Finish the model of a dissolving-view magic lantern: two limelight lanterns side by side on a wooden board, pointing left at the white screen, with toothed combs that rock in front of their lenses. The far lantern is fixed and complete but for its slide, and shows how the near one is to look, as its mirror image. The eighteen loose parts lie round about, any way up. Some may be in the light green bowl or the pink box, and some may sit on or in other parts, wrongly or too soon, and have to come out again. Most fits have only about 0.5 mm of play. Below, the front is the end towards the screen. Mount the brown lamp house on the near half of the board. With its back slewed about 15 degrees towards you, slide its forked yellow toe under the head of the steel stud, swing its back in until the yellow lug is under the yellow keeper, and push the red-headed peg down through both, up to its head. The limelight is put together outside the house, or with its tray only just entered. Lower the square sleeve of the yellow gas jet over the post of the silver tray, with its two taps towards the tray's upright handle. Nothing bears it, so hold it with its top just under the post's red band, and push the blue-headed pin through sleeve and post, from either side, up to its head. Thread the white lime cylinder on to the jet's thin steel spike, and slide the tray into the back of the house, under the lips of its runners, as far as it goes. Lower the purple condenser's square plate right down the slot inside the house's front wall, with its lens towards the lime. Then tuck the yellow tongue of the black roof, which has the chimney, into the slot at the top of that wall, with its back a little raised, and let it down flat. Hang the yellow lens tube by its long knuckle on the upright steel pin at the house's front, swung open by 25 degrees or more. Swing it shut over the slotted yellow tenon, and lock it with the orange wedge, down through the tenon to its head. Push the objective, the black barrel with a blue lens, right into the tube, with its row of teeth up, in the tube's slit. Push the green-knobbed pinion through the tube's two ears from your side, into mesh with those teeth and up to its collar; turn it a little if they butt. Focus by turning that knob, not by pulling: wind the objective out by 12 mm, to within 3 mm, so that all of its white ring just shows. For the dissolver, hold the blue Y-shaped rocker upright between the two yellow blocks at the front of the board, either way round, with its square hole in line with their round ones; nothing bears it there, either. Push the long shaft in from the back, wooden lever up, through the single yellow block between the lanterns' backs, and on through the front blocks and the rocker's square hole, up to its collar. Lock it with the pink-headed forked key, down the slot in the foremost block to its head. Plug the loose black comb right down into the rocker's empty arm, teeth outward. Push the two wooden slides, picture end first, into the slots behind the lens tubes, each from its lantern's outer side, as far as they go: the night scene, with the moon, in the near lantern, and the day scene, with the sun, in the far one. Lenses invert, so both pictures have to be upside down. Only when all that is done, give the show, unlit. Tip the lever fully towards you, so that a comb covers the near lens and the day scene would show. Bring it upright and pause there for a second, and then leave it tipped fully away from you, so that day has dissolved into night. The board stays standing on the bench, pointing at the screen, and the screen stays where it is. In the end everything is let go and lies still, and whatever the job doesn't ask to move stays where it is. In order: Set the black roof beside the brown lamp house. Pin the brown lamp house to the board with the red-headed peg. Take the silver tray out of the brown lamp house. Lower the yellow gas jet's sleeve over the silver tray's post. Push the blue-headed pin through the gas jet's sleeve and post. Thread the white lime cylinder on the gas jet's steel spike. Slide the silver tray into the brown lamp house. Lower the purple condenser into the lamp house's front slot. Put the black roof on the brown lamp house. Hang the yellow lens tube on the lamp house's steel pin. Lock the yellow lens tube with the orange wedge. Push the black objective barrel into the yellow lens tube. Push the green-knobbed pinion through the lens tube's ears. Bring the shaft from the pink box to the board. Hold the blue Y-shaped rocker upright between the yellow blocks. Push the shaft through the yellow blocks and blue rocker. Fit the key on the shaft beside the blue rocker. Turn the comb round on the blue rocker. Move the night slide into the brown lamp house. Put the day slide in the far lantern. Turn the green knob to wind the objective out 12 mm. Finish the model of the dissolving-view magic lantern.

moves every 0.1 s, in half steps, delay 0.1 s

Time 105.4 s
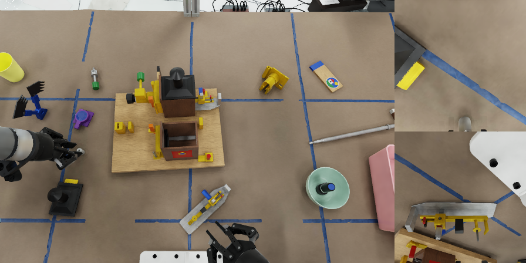C570 R509669248453569555425502434027 L406695305528594520441500581034

L510520501
L508516502
L506510502
L506506500
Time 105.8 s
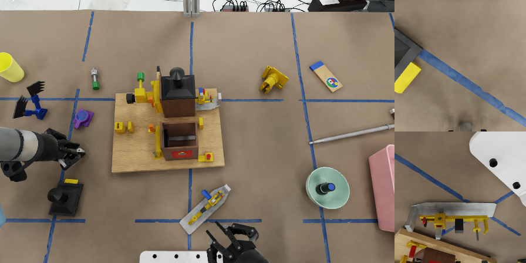C570 R509669248453569555425502434027 L407698306528594520441500581034

L504504500500500500466
L504502500500500500466
L504502500500500500466
hold
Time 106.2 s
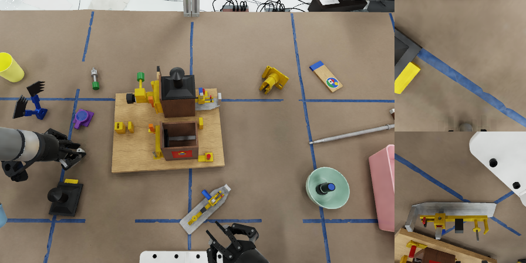C570 R509669248453569555425502434027 L407698306528594520441500581027

L502500500500500500480
L502500498500500500484
L500500498498500500484
L500500498498500500484
L500474498
L500450498
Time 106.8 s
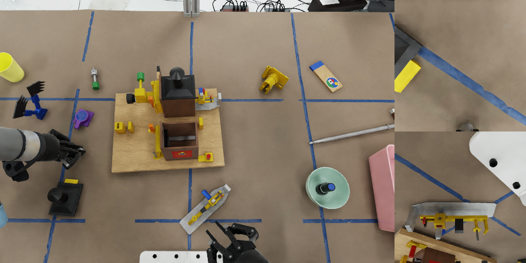C570 R509669248453569555425502434027 L408698306528594520441500581016

L525436484500506500490
L550430471500510500490
L589440449500518500490
L620450429500524500490
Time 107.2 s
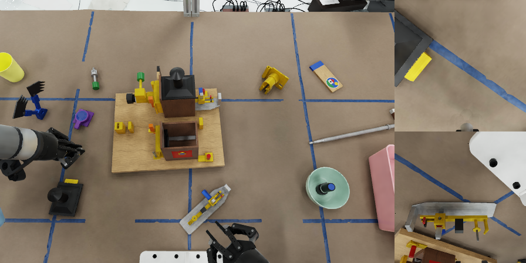C570 R509669248453569555425502434027 L411692304528594519443500582016

L643458417500528500490
L659462408500530500490
L665466406500532500490
L669466404498532498490
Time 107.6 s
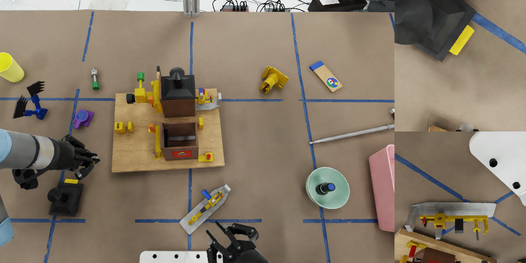C570 R509669248453569555425502434027 L427687295530594516452500588016

L668468402498532498490
L668468402500532498490
L668468402500532498490
L668468402500532498490
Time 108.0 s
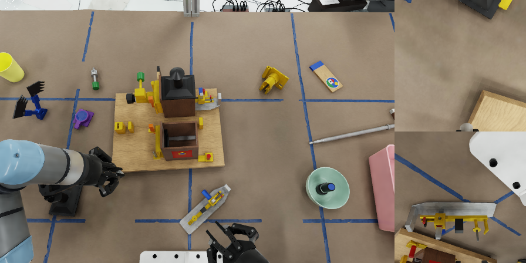C570 R509669248453569555425502434027 L445684285532594512463501593016

L668466402500532498490
L668466402500532498490
L670466402500532496490
L670468402500534496490
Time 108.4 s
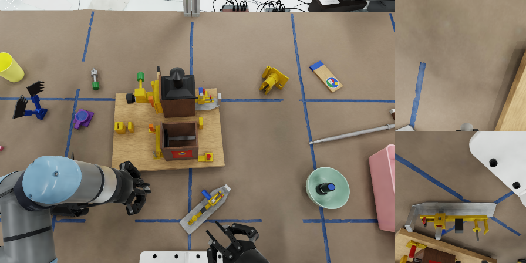C570 R509669248453569555425502434027 L468680271534594506477502597016

L669470404502532496490
L665472404502532496490
L632492424502526496490
L601510442500520498490
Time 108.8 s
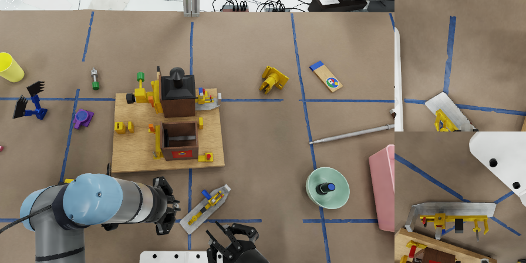C570 R509669248453569555425502434027 L488677260536593502490502600016

L564516464500512498490
L537516480500508500490
L519510489
L510504495
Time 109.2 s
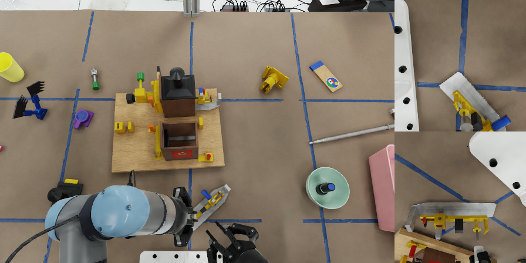C570 R509669248453569555425502434027 L498678254537593500497502600016

L504500498
hold
hold
hold
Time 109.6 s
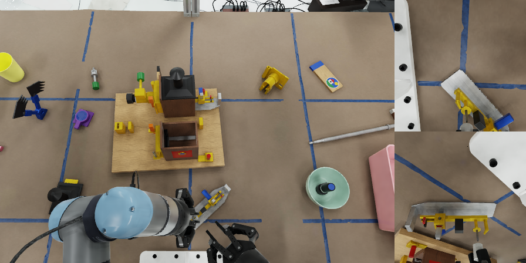C570 R509669248453569555425502434027 L498679253537593499498502600016

hold
L498502502
L496502502
L496504502
L496506502
L496508502
L498508502
L498508502
L498508502
L498510502
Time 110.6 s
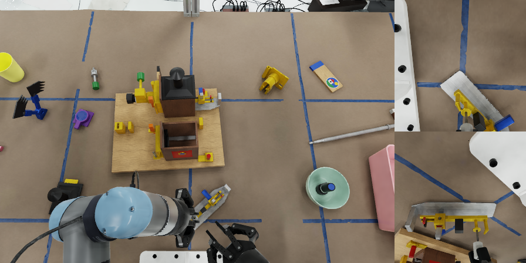C570 R509669248453569555425502434027 L498679253537593499498501600016

L498510502
L498510502
L498510500
L498510500
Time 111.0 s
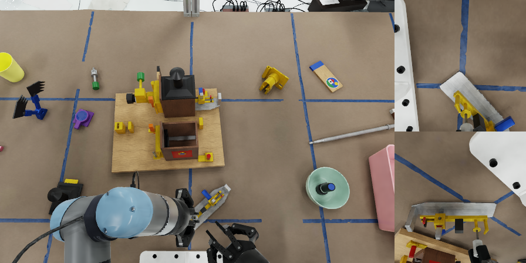C570 R509669248453569555425502434027 L498680254537593499498501600016

L498510500
L498508500
L498506500
L498504500
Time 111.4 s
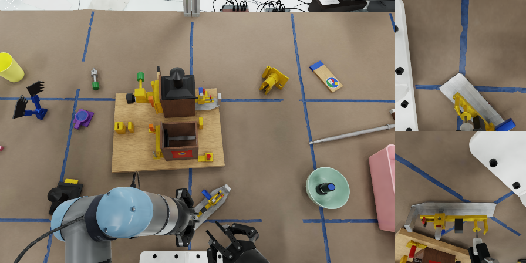C570 R509669248453569555425502434027 L498681254537593499498501600016

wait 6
L502504500
L502506500
L502508500500500498490
L502508500
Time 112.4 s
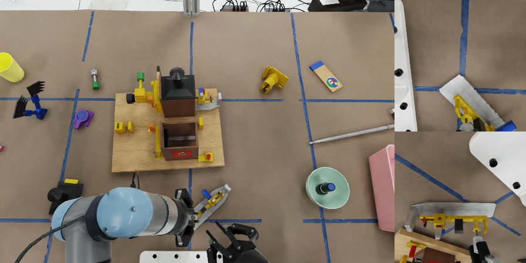C570 R509669248453569555425502434027 L498682254537593499498502600016

L502508500
L500508500502500498490
L500508500
L500508500
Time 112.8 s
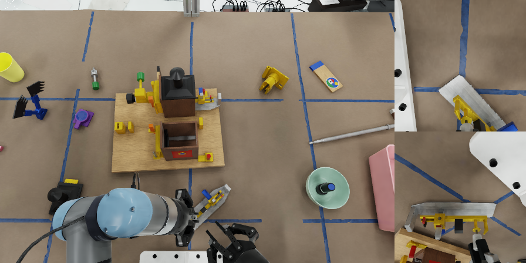C570 R509669248453569555425502434027 L498683254537593500498501600016

L500508500
L502508500502502498490
L502508500
L502506500
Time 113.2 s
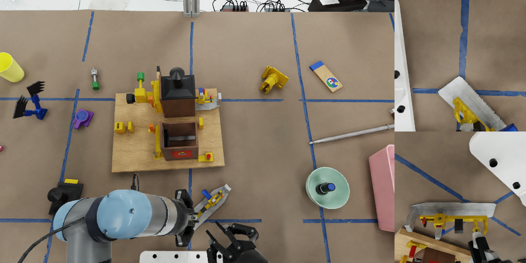C570 R509669248453569555425502434027 L498684254538593500498501600016

L500506500
L500506500
L500506500
L500506500
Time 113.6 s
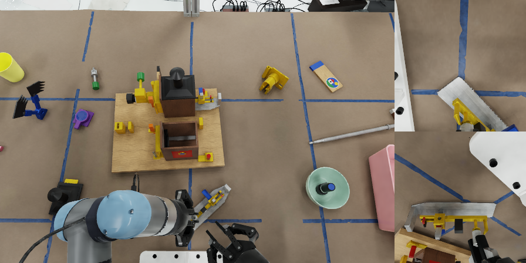C570 R509669248453569555425502434027 L498685254538592500498500600016

L500504500
hold
hold
hold
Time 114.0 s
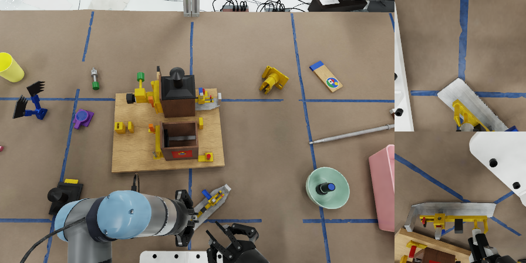C570 R509669248453569555425502434027 L498686254538592500498500600016

hold
L502500500500500500514
L500498500500500500512
L500498500500500500512
L500498500500500500512
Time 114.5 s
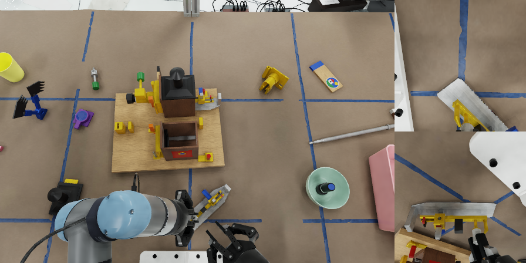C570 R509669248453569555425502434027 L498686254538592500498500600019

L500498500500500500506
hold
hold
R518494505515476491500
R535488510531454480500
